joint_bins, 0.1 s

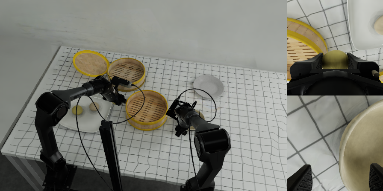R joints 22 87 -47 -21 40 -26, 296 -226 81, 32 -12 -94, 86 -39 34, 52. L joints -29 99 -69 7 42 -16, 369 127 106, 36 -10 -93, 27 96 0, 46. Camera -411 -153 1137, 63 11 -77, 18 -98 0

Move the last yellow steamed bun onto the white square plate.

128 128 128 129 128 126 128 139 119 146 126 121 133 106
